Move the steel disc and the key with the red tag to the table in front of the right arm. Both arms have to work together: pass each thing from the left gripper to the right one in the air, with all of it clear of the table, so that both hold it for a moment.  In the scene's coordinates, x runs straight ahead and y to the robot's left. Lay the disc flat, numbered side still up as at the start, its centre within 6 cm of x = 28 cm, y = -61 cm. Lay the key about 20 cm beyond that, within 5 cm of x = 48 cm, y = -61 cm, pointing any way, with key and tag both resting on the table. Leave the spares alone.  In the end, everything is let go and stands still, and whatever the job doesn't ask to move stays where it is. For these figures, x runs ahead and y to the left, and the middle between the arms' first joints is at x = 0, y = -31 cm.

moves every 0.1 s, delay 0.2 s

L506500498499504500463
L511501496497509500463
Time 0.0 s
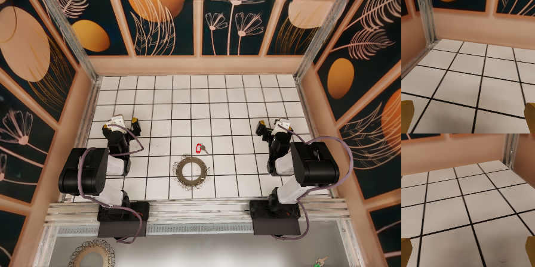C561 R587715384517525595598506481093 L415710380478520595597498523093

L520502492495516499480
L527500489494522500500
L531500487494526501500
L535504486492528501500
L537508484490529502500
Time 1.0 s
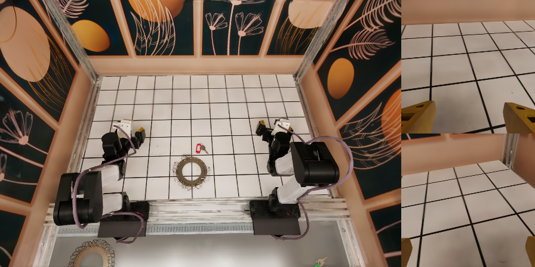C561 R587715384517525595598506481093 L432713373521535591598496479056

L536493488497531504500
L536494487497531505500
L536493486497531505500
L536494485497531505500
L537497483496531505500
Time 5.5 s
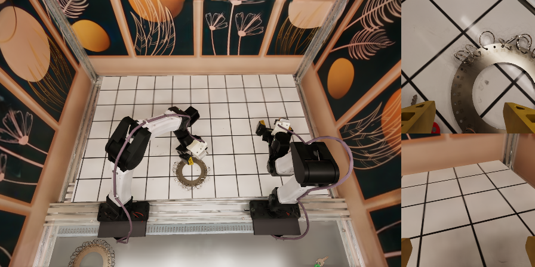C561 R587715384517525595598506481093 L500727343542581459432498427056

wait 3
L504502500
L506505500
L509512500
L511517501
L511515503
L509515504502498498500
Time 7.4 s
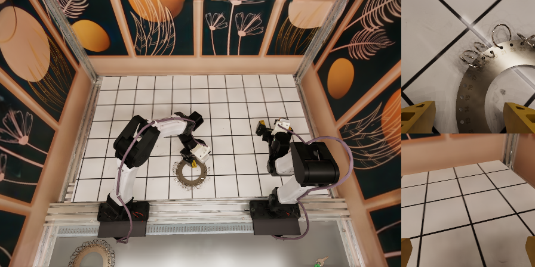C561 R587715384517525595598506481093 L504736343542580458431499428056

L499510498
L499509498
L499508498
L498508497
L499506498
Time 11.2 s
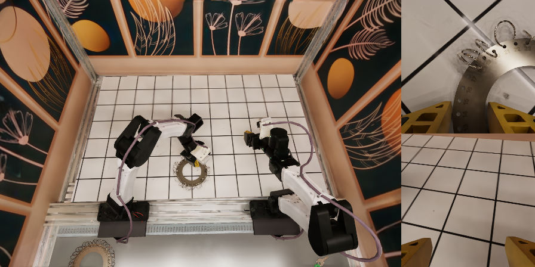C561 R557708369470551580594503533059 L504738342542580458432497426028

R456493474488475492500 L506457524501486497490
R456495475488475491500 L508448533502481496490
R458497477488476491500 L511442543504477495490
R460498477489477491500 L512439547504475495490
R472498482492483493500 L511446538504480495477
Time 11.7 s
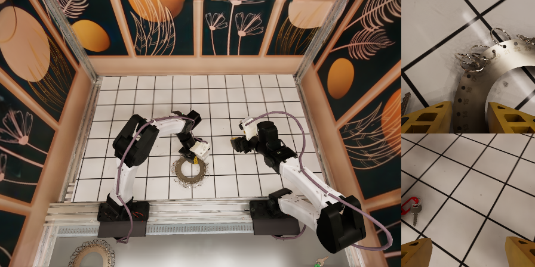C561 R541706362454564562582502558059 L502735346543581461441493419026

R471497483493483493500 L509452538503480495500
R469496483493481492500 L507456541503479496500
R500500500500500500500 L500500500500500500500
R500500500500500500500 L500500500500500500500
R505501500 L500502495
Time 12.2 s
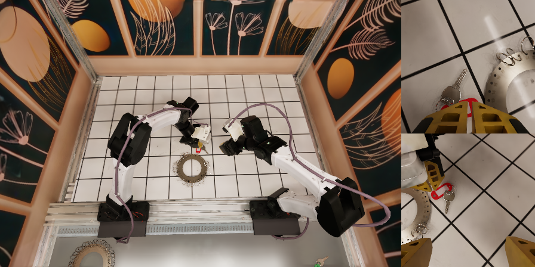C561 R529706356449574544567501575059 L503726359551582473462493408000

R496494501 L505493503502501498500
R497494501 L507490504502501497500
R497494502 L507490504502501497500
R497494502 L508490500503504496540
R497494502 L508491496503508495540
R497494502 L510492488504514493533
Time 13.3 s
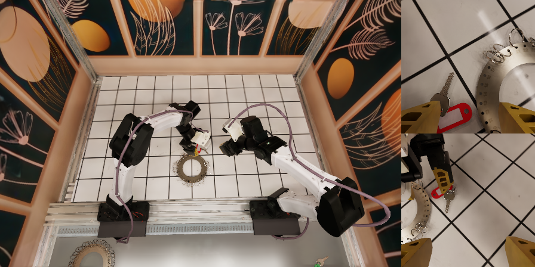C561 R530706356449574545567501574059 L503729353546583468447497415047

L504494485499511494500
L504494490498507495500
L504496492498505495500
L504498492497503496500
L505503493497503496500
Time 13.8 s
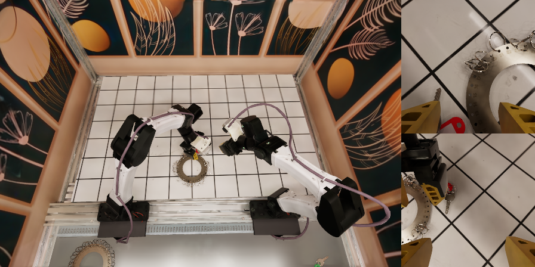C561 R530706356449574545567501574059 L504729349544582464435501424047

L505507494497502496500
L506509495498502496500
L507508497499502495500
L510506500500502494500
L510502500501502494500
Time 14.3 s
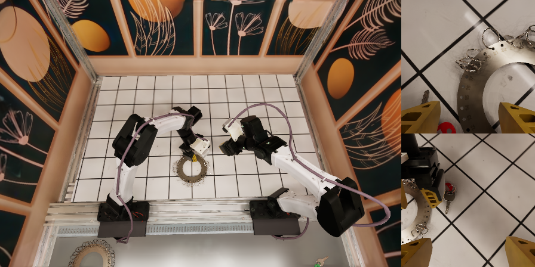C561 R530706356449574545567501574059 L503733348542582461434498425047

L510502500501502494500
L510502500501502494500
L510502500500502494500
L509502500500502494500
L509501499500502494500
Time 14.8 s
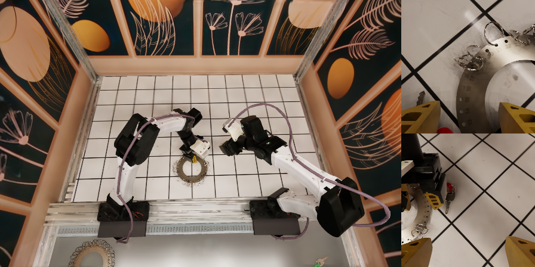C561 R530706356449574545567501574059 L503736348542582461434498425047

L509498499500502494500
L509497500500502494500
L509496499500502494500
L509495500500502494500
L509495500500502494500
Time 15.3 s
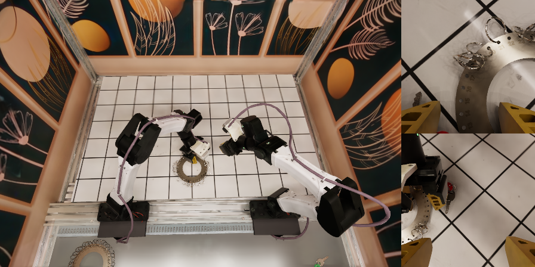C561 R530706356449574545567501574059 L503738348542582461434498425047

L509495500500501494500
L508495500500501495500
L506496500501501496500
L504497500
L502498500
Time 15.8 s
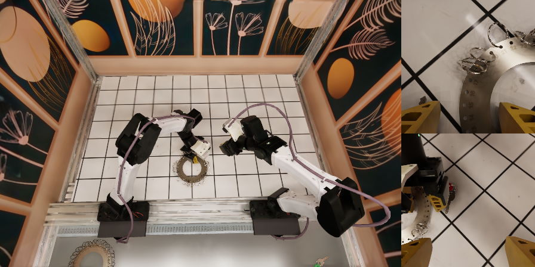C561 R530706356449574545567501574059 L505737348545580460433500426047

hold
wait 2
L497499497499499502500
L494499495499499503500
L493499493498499504500
L494498495499499504500
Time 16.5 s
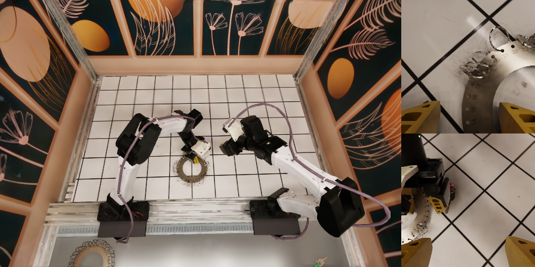C561 R530706356449574545567501574059 L505737347546579460433501426047

L495496497499498503500
L495496498500498503500
L495498498500498503500
L497499500500498503500
L497501500500498503500
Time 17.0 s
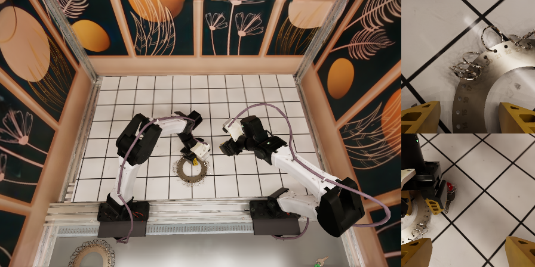C561 R530706356449574545567501574059 L504738346545579458432499426047

L497503500500498503500
L497503500500498503500
L497502500500499503500
L497502500500499503500
L497502500500498503500
L497502500500498503500
L497502500500499503500
L497502500
L497502500
L497502501501499502460
L497502500501499502460
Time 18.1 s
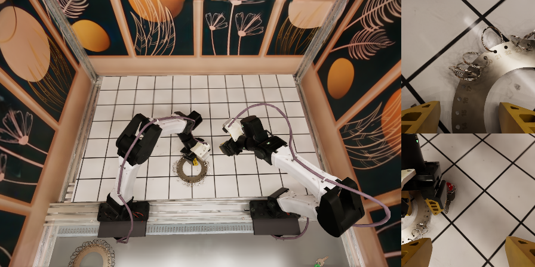C561 R530706356449574545567501574059 L504738346545579458433499426047

L496502500501499502472
L496502500501500502473
L496502500501500502473
L496502500
L496502500
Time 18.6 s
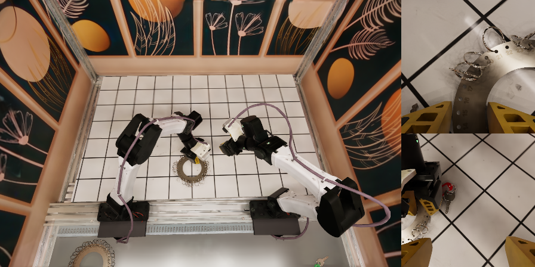C561 R530706356449574545567501574059 L505738346545579459433499425027

L496502500
L496502500
L496502500
L496502500
L496502500
L496502500
L496499500
L496495501
L497488502
L497481504500499502490
L498471510500494502490
L500462516501488502490
R497500499499498499500 L503452526501482499490
R494500498499497499500 L507444535502478497490
R494499498499497499500 L507449534502480496490
R489500496498494497500 L505453538501479496490
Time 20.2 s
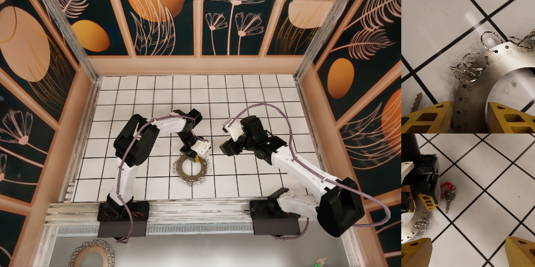C561 R529706356449574545567501574059 L504734348544581462441495420027

R484501494496491495500 L504457539501478496490
R484503494496491495500 L504460536501481496490
R481506492495489493500 L505460542502479495490
R479508490494486491500 L506459546503478495490
R482508492495488492500 L506463540503482495490
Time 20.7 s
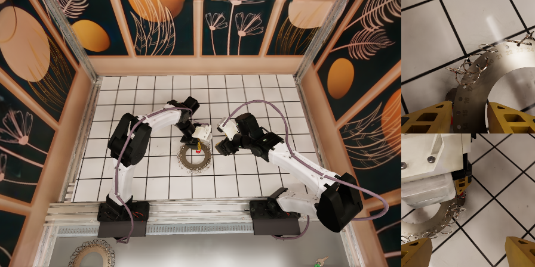C561 R524703355447575540561501579059 L504726360551582474462495408027

R480509492495486492500 L506467540504483495490
R479511490495486491500 L505472538503484495490
R481510492495487492500 L505476533503487495490
R483511492495488493500 L505479530504490495490
R487512494495489493500 L505484525503493495490
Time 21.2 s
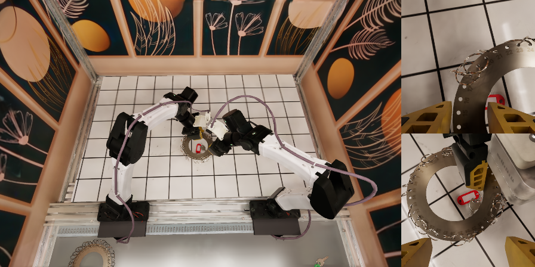C561 R515703353448580530549499587059 L505719370555582486482495402027

R485512493495489493500 L506485523504494495490
R488512493496490494500 L506485523504495495490
R491512493496492495500 L505487521504496495490
R492512494496492495500 L505487520504498494490
R491512495495492495500 L505488519504498494490
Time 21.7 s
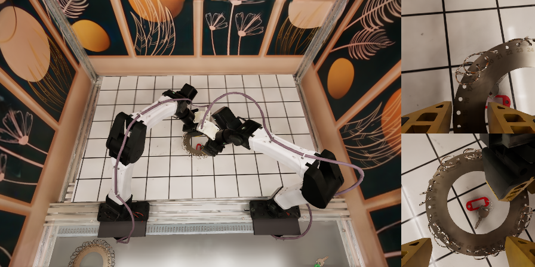C561 R509703352450584523538498592059 L505717373555583490490494401027

R491511495496492495500 L506488518504499494490
R492512494496493495500 L506487518505499494490
R492512494495493496500 L506489514504499495490
R495512495495495496500 L505491508502500496490
R497512496496496497500 L504495503501501497490
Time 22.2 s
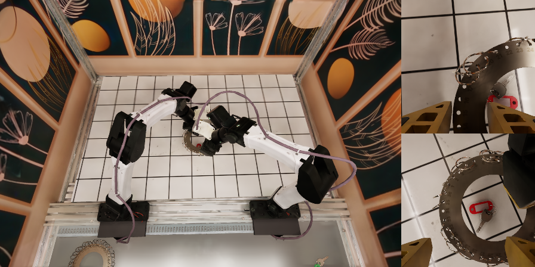C561 R506704352452585520533497594059 L505716376557582493491497400027

R499511494496496498500 L503497500
R499511494496497498500 L501500499
R499510494496497498500
R499510494496497498500
R499510495496497498500
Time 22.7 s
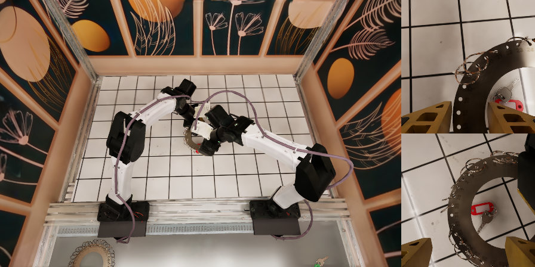C561 R505704352453586519532497595059 L506714378559580494491499400027

R499507496497498499500
R499503497
hold
hold
hold
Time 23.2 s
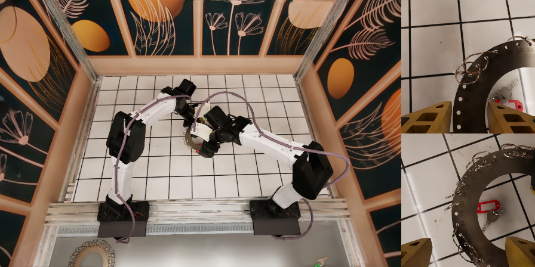C561 R505707351454587514529500596059 L506714378559580494491499400027

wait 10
R496503501
R492506502
R487511503
R484514506
R483513509
R485507510503503502500
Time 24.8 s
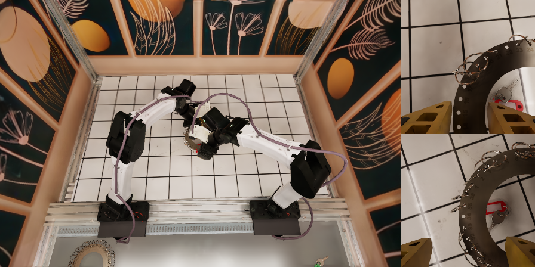C561 R503709349455588512527501596059 L506714378559580494491499400027

R487505511503503502500
R489504511503503502500
R491506512503503502500
R491506512504503502500
R492505511504503502500
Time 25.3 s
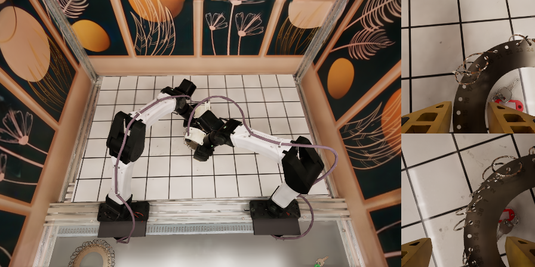C561 R500713349455589510526502596059 L506714378559580494491499400027

R493507510503503501500
R494509509503503500500
R496508508502503500500
R497506508503503500500
R498504509503503500500
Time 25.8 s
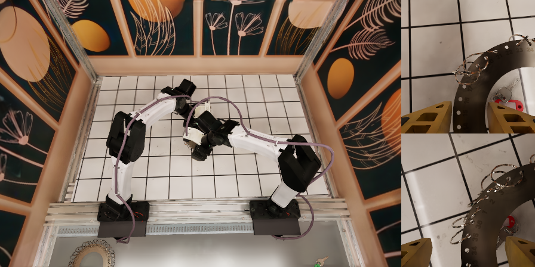C561 R498715350454588511526502596059 L506714378559580494491499400027

R499504508503503500500
R499504508503503500500
R499504508503503500500
R500504507502503500500
R501505504
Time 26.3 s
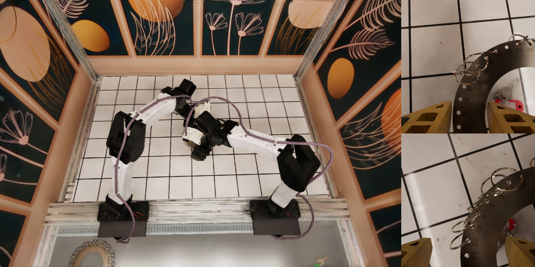C561 R497715350453588512527502596059 L506714378559580494491499400027

R502504502
R503504500
R503504499
R502503499
hold
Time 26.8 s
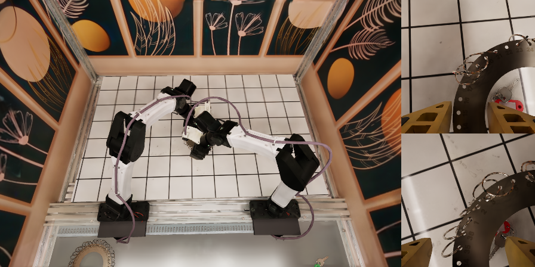C561 R496716352453587514529500596059 L506714378559580494491499400027

hold
R501500500500500500493
R501500500500500500493
R501500500500500500486
R500499500500500500486
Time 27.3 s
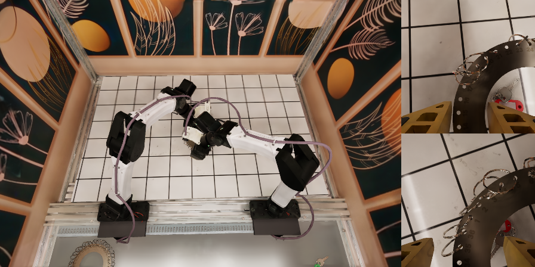C561 R497716352454587514529500596053 L506714378559580494491499400027

R500499500500500500486
R500499500500500500486
R500499500500500500486
R499499499499499501486
R499499498499499501486
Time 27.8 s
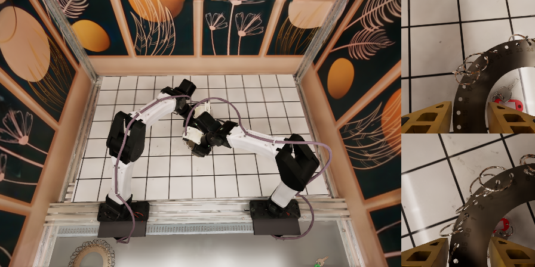C561 R497716352454588515529499596030 L506714378559580494491499400027

R499499498499499501493
R498499497499499501493
R499499498499499501493
R499499498
R499499498
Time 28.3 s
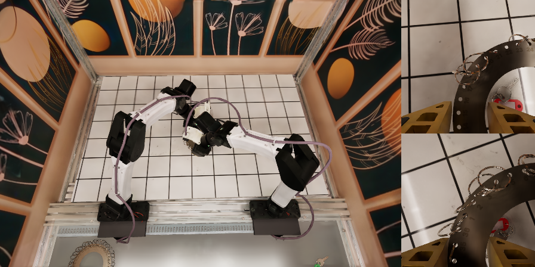C561 R497716352454588515530499596029 L506714378559580493491498400027

R498499497
R499499497
R499499498
R499499498
R499499498
R499499498
R499499498
R499499498
R499499498
hold
hold
L502499501
L502499501
L502499501
L501499501
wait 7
L501499501500500499521
L501498501500500499521
L499493501500500500518
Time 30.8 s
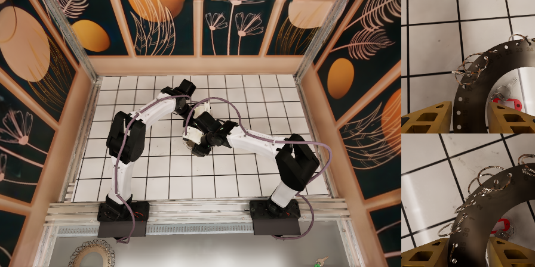C561 R497716352454588514529500596029 L506714378559581493491498400029

R503501505503501498490 L495490498
R503500505503502498490 L487478501
R503500505503502498490 L479466503
R507501504503502498490 L467464506497499501500
R511502503503502498490 L459468504495498502500
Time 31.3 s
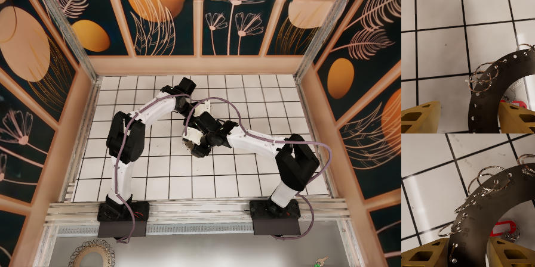C561 R496716351452587511528503596029 L506711380560580496491502400047

R521503502503502498490 L464480496494493502500
R528500501504501499490 L472487489494488502500
R536496503505501500490 L486493480494483501500
R541496504505500501490 L494493478496478501500
R532496503504499502490 L499490486499480501500
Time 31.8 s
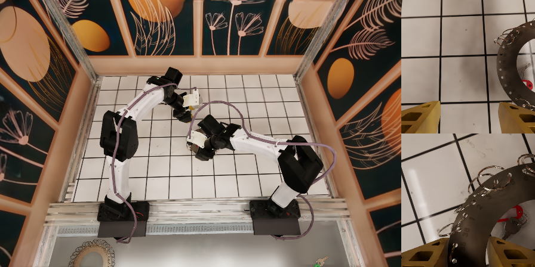C561 R504719348455589511529503596029 L494706384560580501502499400047

R532498501504500502490 L504490491501480500481
R533499499503501501490 L504493493501478500481
R534500499503502501490 L501496492500478501489
R536499502503503502490 L502493493501478501500
R539500501502503501490 L503491495502478500500
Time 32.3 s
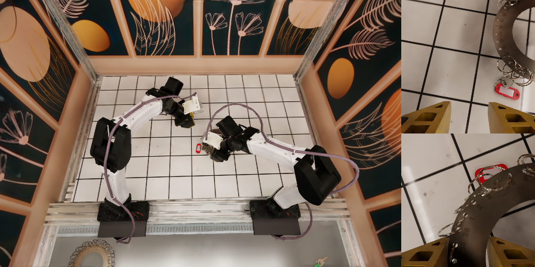C561 R518720348455588514532502595029 L495708379558581510522497402028

R543502499502504501490 L502492495502477500500
R529500498 L499491497502482500500
R528501497501501500490 L499491498502481500500
R531502499501501500490 L499492497502480501500
R540504499500503500490 L500494493502478501500
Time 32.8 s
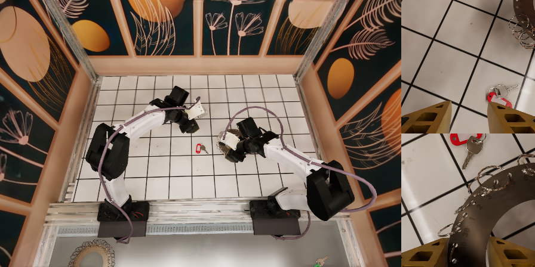C561 R533720348456588519540500592029 L498710376554581521541497409028

R543506497500504500490 L502494492502476501500
R541508496500503500490 L501494493503474500500
R533508495 L498492497503476500500
R532511495500500501490 L498493497503473500500
R532513495501500501490 L499493497504470500500
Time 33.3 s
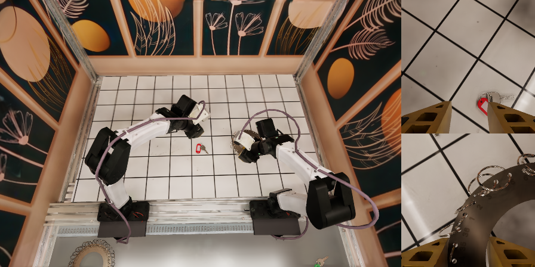C561 R551723349458588524550500587029 L501713372545583532561498420028

R523510495 L497492497504476500500
R520511496501499501490 L497493496504474499500
R519513498502499501490 L495494497504471499500
R520519498 L496497496504467500500
R518522499501500501490 L498500493503467500500
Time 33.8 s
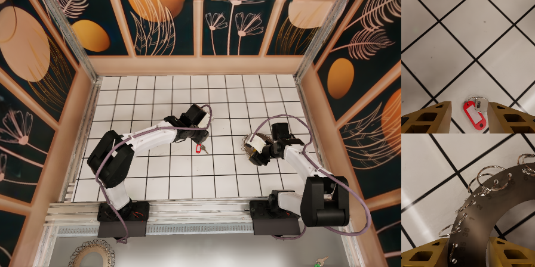C561 R562728348459588525554501584029 L504715369535583543579499438028

R511520502502498501490 L497504494503465501500
R508517504503497501490 L494508495502464502500
R505513505503497501490 L493510496501463503500
R503510505503497502490 L493508495501463504500
R501507504502498502490 L491506495502463504500
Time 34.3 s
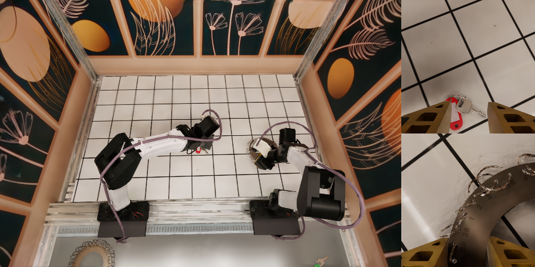C561 R568735347460588525555502583029 L509718364521582553594497467028

R500506501 L489507493502464505500
R499505498 L486509491502464506500
R499504497 L485510490502464506500
R499504497 L484511490502465507500
R499504497 L482510490502465508500
